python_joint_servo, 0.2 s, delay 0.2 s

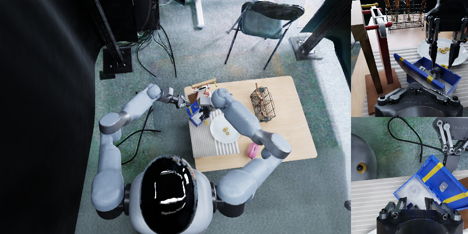R joints -13 44 -34 86 -5 -31 -68, 465 -191 97, 1 24 -97, 100 -3 0, 37. L joints 0 -79 60 -40 -43 -7 52, 536 -142 89, -7 -82 -57, -100 9 0, 0. Camera 33 -9 1393, 31 -2 -95, -2 -100 1
right.servo_j([-0.232, 0.759, -0.585, 1.506, -0.085, -0.541, -1.187])
right.gripper.move(0.037)
left.servo_j([0.006, -1.376, 1.053, -0.703, -0.750, -0.126, 0.907])
left.gripper.move(0.000)

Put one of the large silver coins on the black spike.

right.servo_j([-0.258, 0.785, -0.593, 1.475, -0.090, -0.525, -1.146])
right.gripper.move(0.038)
left.servo_j([0.006, -1.379, 1.052, -0.699, -0.751, -0.127, 0.907])
